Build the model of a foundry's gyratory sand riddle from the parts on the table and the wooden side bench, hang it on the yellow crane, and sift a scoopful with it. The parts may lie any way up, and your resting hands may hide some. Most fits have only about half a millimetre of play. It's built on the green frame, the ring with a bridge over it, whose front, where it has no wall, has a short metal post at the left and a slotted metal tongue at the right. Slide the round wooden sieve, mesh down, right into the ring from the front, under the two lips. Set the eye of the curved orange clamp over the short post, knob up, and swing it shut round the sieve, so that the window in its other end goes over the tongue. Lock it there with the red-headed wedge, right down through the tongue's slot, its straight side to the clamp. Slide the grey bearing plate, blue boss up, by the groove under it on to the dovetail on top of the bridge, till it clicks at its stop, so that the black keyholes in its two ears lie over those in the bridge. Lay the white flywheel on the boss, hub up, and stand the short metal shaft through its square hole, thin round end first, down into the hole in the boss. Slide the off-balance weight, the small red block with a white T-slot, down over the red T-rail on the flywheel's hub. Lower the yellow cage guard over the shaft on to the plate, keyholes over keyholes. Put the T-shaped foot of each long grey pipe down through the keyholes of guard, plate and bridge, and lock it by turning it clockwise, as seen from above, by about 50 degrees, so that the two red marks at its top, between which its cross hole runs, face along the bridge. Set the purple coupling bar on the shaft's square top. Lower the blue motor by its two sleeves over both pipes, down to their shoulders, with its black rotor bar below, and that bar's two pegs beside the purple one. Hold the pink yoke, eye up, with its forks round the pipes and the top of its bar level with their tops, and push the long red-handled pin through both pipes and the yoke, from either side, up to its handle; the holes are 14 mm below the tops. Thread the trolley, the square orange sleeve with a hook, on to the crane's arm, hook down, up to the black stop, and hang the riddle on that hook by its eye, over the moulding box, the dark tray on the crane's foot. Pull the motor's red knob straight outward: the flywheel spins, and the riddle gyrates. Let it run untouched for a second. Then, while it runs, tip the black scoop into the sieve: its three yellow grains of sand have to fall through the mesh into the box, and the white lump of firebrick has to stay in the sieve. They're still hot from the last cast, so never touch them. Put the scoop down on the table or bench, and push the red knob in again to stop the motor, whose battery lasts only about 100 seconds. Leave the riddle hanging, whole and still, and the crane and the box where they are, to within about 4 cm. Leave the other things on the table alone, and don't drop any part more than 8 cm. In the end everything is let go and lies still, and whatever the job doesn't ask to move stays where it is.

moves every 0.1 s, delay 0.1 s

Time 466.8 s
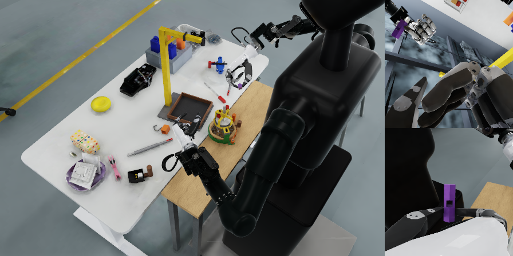C552 R548716467509537408401517497013e636682526 L503728444527465590425550542059e532698330

R496506496511490510490
R495506497512489510490
R494505498512489510490
R494505498512489510490
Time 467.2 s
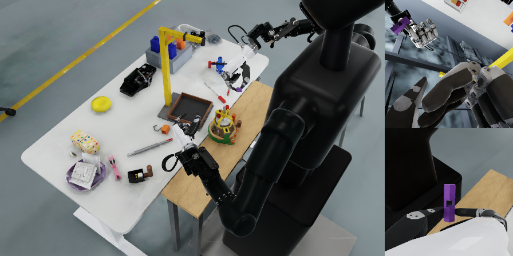C552 R547719467515555418401504484013e632683525 L503728444527465590425550542059e532698330

R494506498512488509490
R494506497511488509490
R493505498511488509490
R493506498512488509490
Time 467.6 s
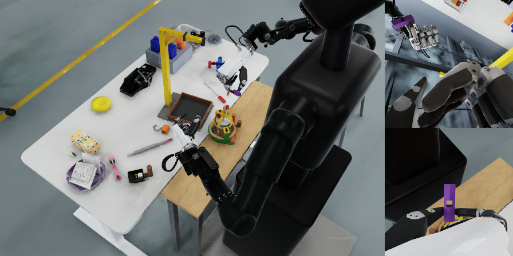C552 R545723467520571432405496468013e627681525 L503728444527465590425550542059e532698330

R492506499512487509490
R493506499512486508490
R491507500512487507490
R491507499512487507490
